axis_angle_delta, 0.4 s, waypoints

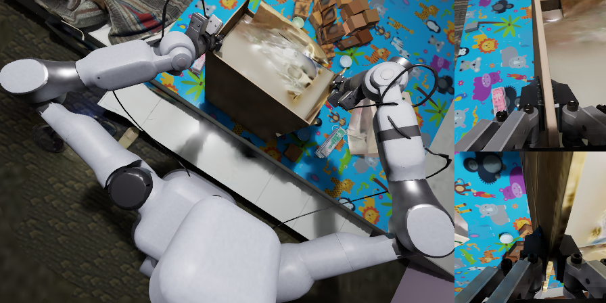R 667 -148 500, 40 10 -91, 5 99 13, 10. L 584 307 497, 75 -5 -66, -6 -100 1, 5. Camera 125 89 1253, 14 -5 -99, 54 -84 11

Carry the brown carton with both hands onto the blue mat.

right position: 0.0 0.1 -0.7; rotation: 0.44 -0.23 0.87 0.1; gripper: 0.0
left position: 0.1 0.0 -0.5; rotation: 0.08 -1.00 -0.02 0.3; gripper: 0.0
